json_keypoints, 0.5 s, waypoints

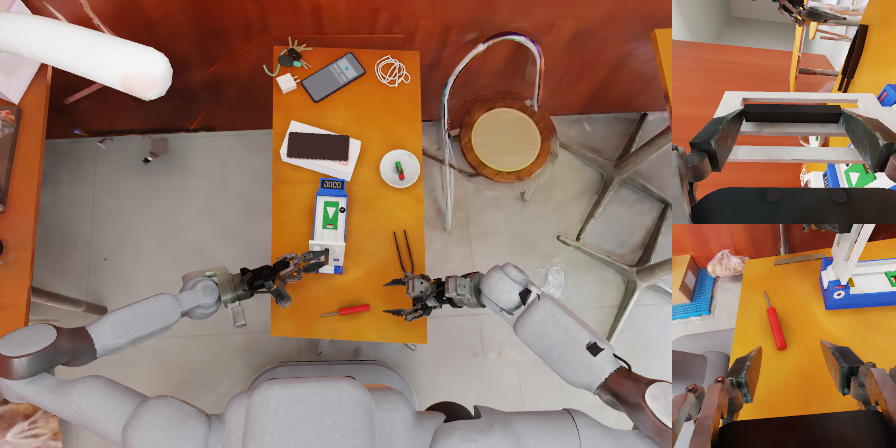R 278 -150 82, 2 75 -67, 100 -3 0, 59. L 365 -7 147, 30 -95 -4, -9 1 -100, 84. Camera 118 -30 1391, 25 0 -97, -1 -100 0
{"right": {"points": [275.2, -239.4, 161.7, 238.4, -148.9, 81.6, 317.1, -150.9, 81.9]}, "left": {"points": [328.6, 107.6, 151.8, 359.9, -6.3, 95.5, 369.3, -7.4, 198.9]}}

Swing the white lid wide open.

{"right": {"points": [275.2, -239.4, 161.7, 238.0, -148.8, 81.7, 317.6, -150.8, 82.0]}, "left": {"points": [290.1, 111.6, 127.8, 333.0, -3.3, 108.8, 316.5, -2.1, 169.9]}}
